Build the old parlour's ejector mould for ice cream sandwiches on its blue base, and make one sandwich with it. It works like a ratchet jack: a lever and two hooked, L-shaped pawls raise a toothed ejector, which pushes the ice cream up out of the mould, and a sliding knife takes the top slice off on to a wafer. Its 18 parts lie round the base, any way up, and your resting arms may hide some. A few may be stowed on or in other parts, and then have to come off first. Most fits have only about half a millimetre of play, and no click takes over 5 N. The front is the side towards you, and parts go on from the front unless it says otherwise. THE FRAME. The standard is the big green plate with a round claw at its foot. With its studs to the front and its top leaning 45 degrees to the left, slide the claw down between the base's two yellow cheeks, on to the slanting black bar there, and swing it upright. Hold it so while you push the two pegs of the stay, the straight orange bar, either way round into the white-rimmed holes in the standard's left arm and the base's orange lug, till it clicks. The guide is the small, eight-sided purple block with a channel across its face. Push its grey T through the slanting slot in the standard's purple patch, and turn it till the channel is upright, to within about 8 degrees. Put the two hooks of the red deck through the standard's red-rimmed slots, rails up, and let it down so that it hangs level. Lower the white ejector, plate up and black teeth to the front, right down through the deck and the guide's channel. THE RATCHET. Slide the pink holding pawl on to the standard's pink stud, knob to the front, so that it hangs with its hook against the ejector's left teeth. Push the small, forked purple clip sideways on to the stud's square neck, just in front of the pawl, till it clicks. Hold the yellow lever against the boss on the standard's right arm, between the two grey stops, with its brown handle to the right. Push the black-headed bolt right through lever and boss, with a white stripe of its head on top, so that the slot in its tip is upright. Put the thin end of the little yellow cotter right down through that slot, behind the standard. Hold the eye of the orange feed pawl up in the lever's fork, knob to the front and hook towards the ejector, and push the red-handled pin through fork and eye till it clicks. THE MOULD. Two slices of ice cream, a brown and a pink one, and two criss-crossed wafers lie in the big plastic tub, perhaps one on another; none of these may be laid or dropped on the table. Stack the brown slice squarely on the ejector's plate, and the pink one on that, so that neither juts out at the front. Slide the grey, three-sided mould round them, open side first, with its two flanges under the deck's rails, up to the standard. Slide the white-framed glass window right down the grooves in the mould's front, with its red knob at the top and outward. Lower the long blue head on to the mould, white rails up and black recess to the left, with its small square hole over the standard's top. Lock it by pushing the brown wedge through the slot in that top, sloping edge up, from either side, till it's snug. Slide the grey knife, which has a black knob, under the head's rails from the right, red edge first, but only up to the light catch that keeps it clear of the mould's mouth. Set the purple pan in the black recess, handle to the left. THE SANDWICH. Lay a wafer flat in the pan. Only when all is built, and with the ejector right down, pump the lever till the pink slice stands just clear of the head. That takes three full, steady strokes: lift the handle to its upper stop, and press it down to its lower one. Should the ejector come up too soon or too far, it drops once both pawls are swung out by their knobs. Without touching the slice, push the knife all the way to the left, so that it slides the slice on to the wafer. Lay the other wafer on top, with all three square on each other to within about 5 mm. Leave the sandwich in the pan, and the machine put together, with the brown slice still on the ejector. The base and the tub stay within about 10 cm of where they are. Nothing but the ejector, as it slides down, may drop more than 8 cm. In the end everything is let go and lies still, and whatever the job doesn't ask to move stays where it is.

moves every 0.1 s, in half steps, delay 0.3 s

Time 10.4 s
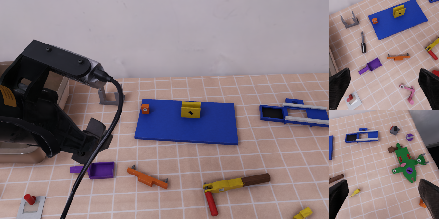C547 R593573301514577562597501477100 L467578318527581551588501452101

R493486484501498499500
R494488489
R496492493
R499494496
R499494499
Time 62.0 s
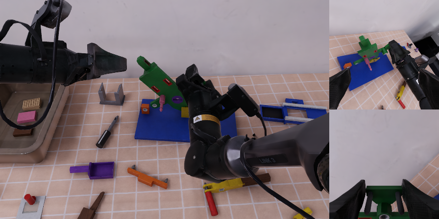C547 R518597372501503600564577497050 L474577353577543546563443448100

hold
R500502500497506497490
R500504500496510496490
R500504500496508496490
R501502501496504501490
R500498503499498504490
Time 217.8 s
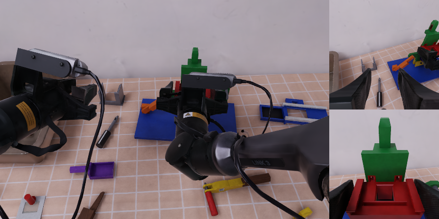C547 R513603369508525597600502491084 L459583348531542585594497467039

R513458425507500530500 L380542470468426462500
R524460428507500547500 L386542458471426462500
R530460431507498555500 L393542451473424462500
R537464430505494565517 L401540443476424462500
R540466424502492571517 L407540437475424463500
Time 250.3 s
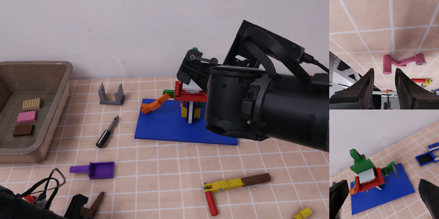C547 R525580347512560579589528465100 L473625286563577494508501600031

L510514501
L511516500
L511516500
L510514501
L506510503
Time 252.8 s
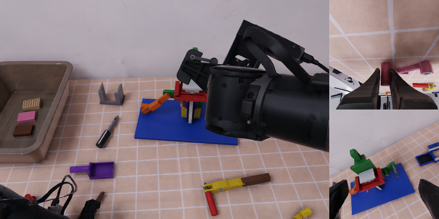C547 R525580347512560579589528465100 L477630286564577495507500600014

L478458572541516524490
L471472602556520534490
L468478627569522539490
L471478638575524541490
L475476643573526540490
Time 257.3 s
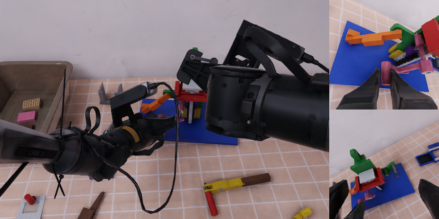C547 R525580347512560579589528465100 L496619356542552574584446490014

hold
hold
hold
hold
L501502501
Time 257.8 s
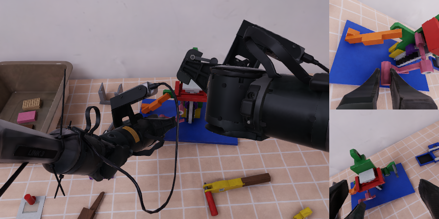C547 R525580347512560579589528465100 L496620356542553574584446491014

L501502504
L503502506
L500504508
L500506511
L497508508
L497508506
L494508506
L494508506
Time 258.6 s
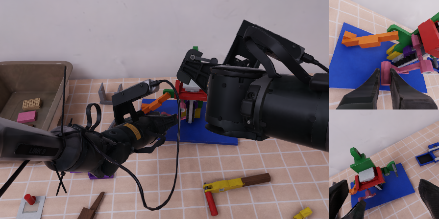C547 R525580347512560579589528465100 L497619357543552574584446489014

L494508506
L494508506
L494506506
L494502506
L496498504
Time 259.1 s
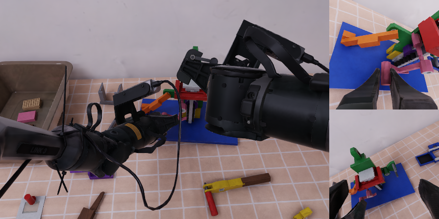C547 R525580347512560579589528465100 L497619357543553573584447489014

L497496503
L497496503
L497496503
L497496503
L497496503
L497498503
L497498503
L501498499
L503500494
L500498489500498500490
L500494486497498500490
L500492480496500501490
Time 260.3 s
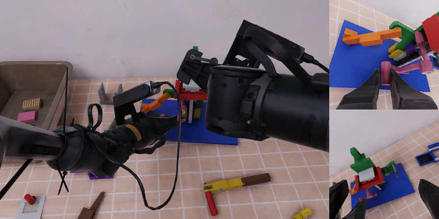C547 R525580347512560579589528465100 L497620357542554573584447490014

L502492482
L506496486497504503490
L506502492497506503490
L507506490497506503490
L509504492499506504490
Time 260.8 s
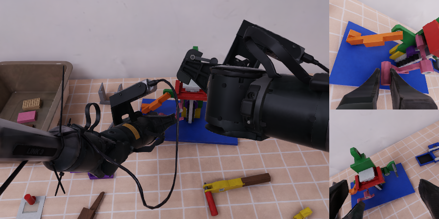C547 R525580347512560579589528465100 L495619357541554574584446493014

L509502492499506504490
L509502492499506504490
L509502492499506504490
L509502492499506504490
L509500492500504503490
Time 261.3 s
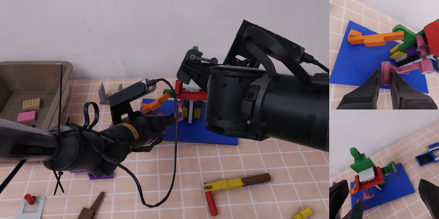C547 R525580347512560579589528465100 L495619357541554573584446494014

L509500492
L507500493
L507500493
L506502494
L504502496
L501502496
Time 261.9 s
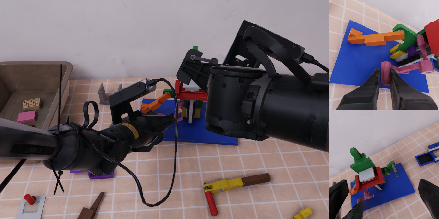C547 R525580347512560579589528465100 L495619357541555573584446494014

hold
hold
L500504497
L500504497
hold
L499504499
L497504500
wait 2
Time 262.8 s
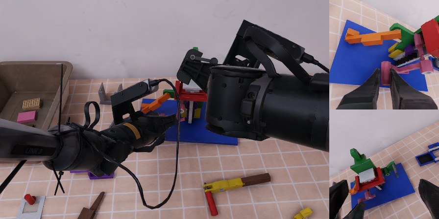C547 R525580347512560579589528465100 L496619356541555573584447492014

hold
L500506500
L501506499501500501490
L501506499
L501506499
L501504501
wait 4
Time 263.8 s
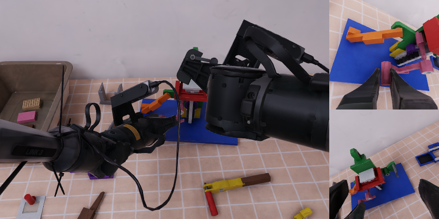C547 R525580347512560579589528465100 L496619356541555573585447493014

hold
hold
hold
hold
L503500503
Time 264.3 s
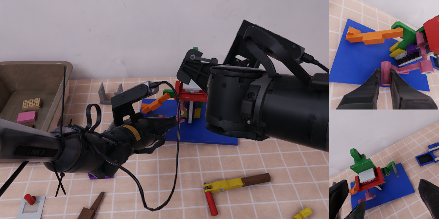C547 R525580347512560579589528465100 L496620356541555573584447492014

L503500506
L501498510
L503496514
L504492513
L503494509
L501496507
L500496506
L500496506
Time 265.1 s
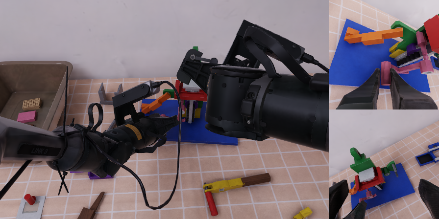C547 R525580347512560579589528465100 L496620357541555573585447492014

L500496506
L500498506
L499498504
L499496504
L499496504
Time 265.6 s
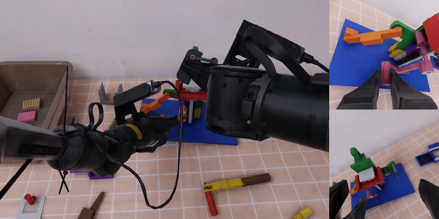C547 R525580347512560579589528465100 L497620357541555573585448491014

L499498504
L499496504
L499496504
L501500499
L504504493
L500500489
L497498486
L496496482497500500490
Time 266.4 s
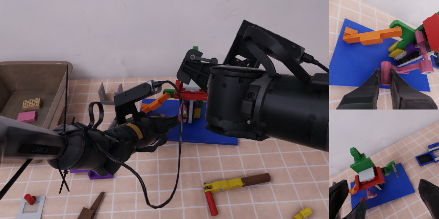C547 R525580347512560579589528465100 L497620357541555572585448491014

L496494482
L497496489
L497502491
L497506491
L499504493
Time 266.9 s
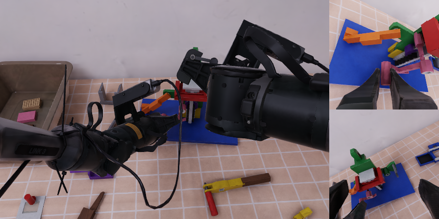C547 R525580347512560579589528465100 L497619357541555573584447493014

L500504492
L501504490
L501502490
L501502490
L501502490
L501502493
L501502493
L501504493
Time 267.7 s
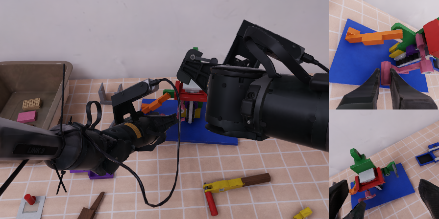C547 R525580347512560579589528465100 L496619357541556573584446494014

L500502494
hold
hold
hold
hold
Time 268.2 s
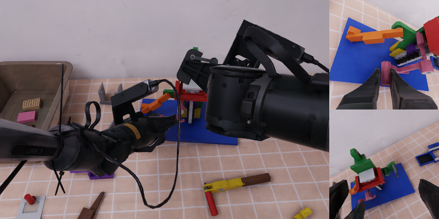C547 R525580347512560579589528465100 L496619356541556572584447494014

L501502501503502500490
L501504501
hold
hold
hold
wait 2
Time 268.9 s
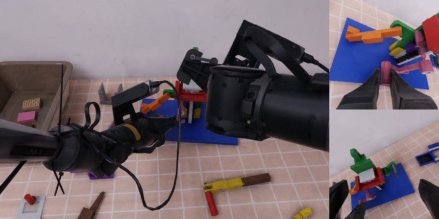C547 R525580347512560579589528465100 L496619356541556572585447492014

hold
hold
hold
hold
hold
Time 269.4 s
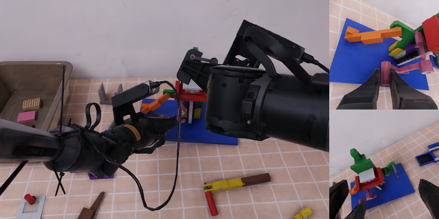C547 R525580347512560579589528465100 L496620356542555572585447492014

L500500500503500500490
L501502501
L500502503
hold
hold
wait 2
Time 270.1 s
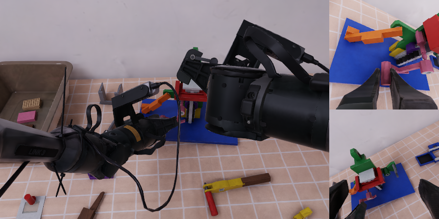C547 R525580347512560579589528465100 L496620356542554573584447491014

L500498500
hold
L500498503
L500498506
L501498510
L501496513
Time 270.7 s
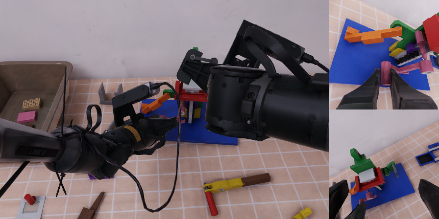C547 R525580347512560579589528465100 L496620356542554573585447491014

L503496511
L500496508
L500500506
L497500506
L499500504
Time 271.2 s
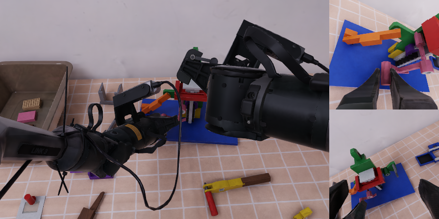C547 R525580347512560579589528465100 L497620357542554573584447490014

L499500504
L499500504
hold
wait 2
L501500499
L503500494
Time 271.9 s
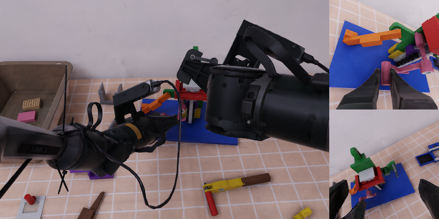C547 R525580347512560579589528465100 L497620357542554573585447490014

L500500489
L500498483497498500490
L496498479494498500490
L497498480
L500498489
L501498496
L500498497
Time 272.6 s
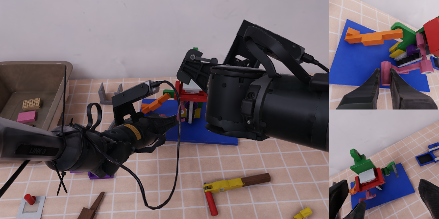C547 R525580347512560579589528465100 L496620357541555573585447492014

L503496497
L504494496
L506494497
L506494497
L504494499
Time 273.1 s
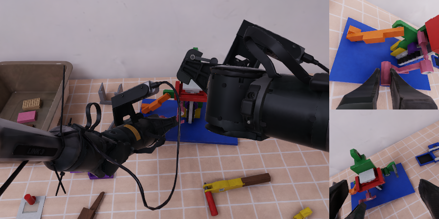C547 R525580347512560579589528465100 L496620356541556572585448493014

L503494497
L501494499
L501494499
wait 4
L500502500503500500490
L499502501507500499490
L499502501507500499490
L499504501
L497508500
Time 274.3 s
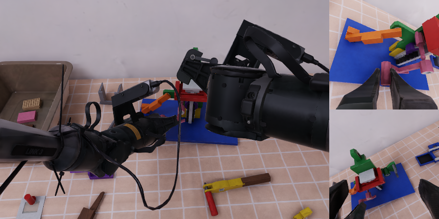C547 R525580347512560579589528465100 L496619356541555572585447492014

L496512499
L496512499
L496510499
L497506500
hold
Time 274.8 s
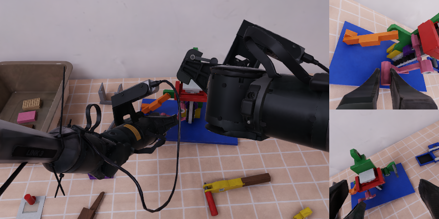C547 R525580347512560579589528465100 L496618356542553574584446491014

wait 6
L500500503
L501500504
L501500504
L503498506
L503496509
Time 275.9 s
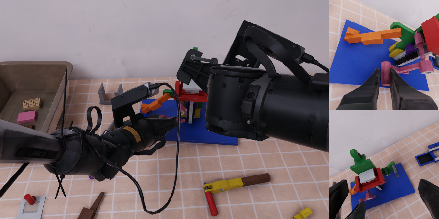C547 R525580347512560579589528465100 L496620356541553574584447491014

L503494509
L504494510
L503494511
L503494511
L500494508
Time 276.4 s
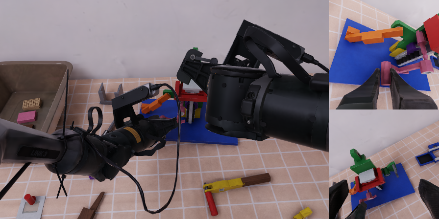C547 R525580347512560579589528465100 L496620356541553574584447491014

L500496506
L500496506
L500496506
L499498504
hold
hold
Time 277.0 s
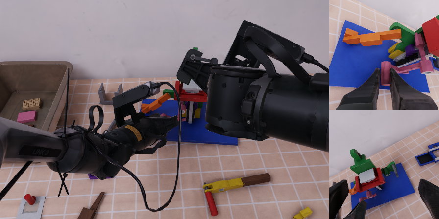C547 R525580347512560579589528465100 L497620357542553574584447491014

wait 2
L501498501
L503498503
L503496509
L503498514
L503498514
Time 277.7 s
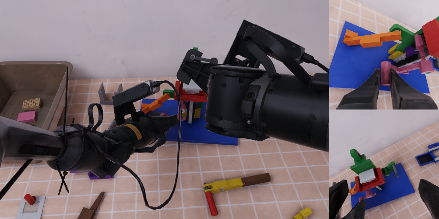C547 R525580347512560579589528465100 L497620358542553574584447491014

L504498516
L504498516
L503498514
L503498514
L504498516
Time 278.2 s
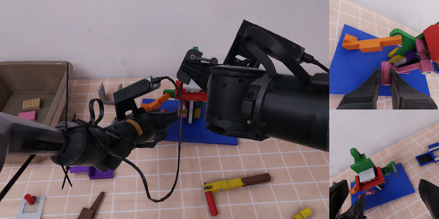C547 R525580347512560579589528465100 L497619360541553574584447491014

L506498514
L503498509
L503498503
hold
hold
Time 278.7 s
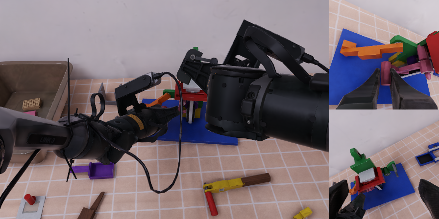C547 R525580347512560579589528465100 L497619363541553574584447491014

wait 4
L503500500500500500514
L500502500500500500506
hold
hold
L496500490
L493494484
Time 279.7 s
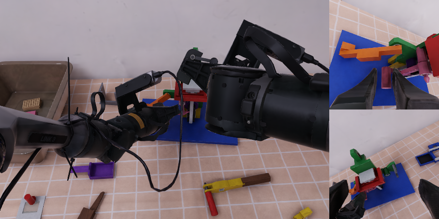C547 R525580347512560579589528465100 L497619364541553574584447491021

L475482472499498499500
L459466459499496499500
L431460473497486497500
L408460495493476496500
L380466518489466494500
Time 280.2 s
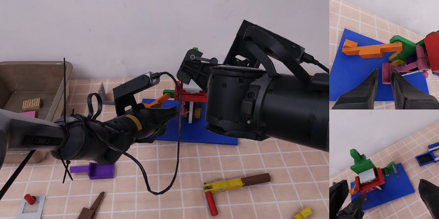C547 R525580347512560579589528465100 L496618361541554574584447491020

L358472530486458491500
L350476530485454490514
L350476525485454487514
L361474516487456487507
L373470513489460486500
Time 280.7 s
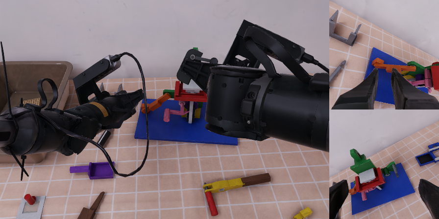C547 R525580347512560579589528465100 L475609364529555579583444508023

L383470506492464489500
L388472501490464487500
L395474494493468490500
L397474489493468490500
L391472484493464487500
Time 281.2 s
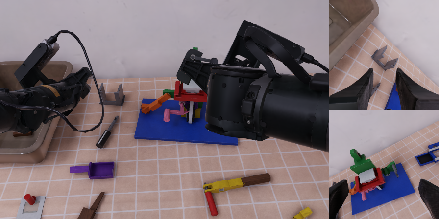C547 R525580347512560579589528465100 L448603368510559580571439536033

L386470478493462484500
L373466468493456482500
L363462458493454482500
L360468441493450479500
L359474428490448476500
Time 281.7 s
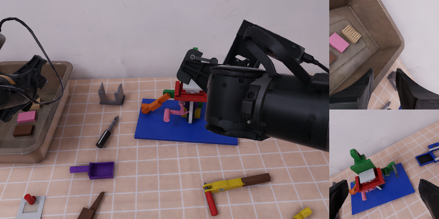C547 R525580347512560579589528465100 L425598366495562578556437554033

L375500410485448473500
L387522397480450472500
L412542391478454472500
L430558386476458470500
L451560391476462470500
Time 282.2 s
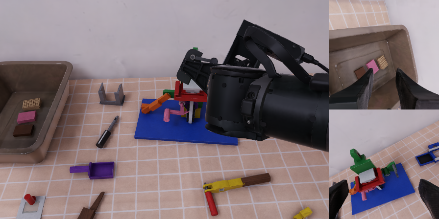C547 R525580347512560579589528465100 L396593353477569569524436573033

L462556397478464472500
L472550398479466473500
L478548398482464473500
L485552388480462469500
L489554378480458466500
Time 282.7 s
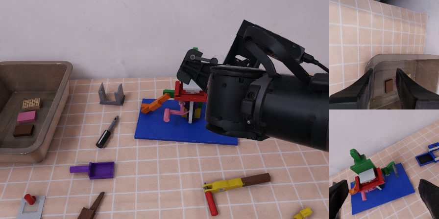C547 R525580347512560579589528465100 L382602333473582550492446584033

L502556363479450459500
L512556350478444455500
L532556345478440449500
L550552343479436445500
L572544353482434442500
